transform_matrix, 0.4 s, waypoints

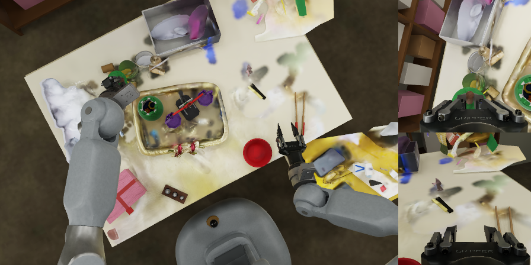R 411 -429 71, 79 -31 -53, -38 -92 -3, 46. L 786 -1 238, 49 -20 -85, -87 -19 -46, 13. Camera 469 -108 1263, 5 -3 -100, -47 -88 0
right matrix: 0.477 -0.384 0.790 0.411 -0.222 -0.923 -0.314 -0.429 0.850 -0.026 -0.526 0.071; gripper: 0.046
left matrix: 0.070 -0.870 0.489 0.786 -0.963 -0.188 -0.196 -0.001 0.262 -0.457 -0.850 0.238; gripper: 0.013

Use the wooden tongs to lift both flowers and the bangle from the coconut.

right matrix: 0.510 -0.487 0.709 0.362 -0.286 -0.873 -0.394 -0.483 0.811 -0.002 -0.585 0.039
left matrix: 0.068 -0.869 0.489 0.786 -0.963 -0.185 -0.196 -0.001 0.261 -0.458 -0.850 0.238; gripper: 0.000
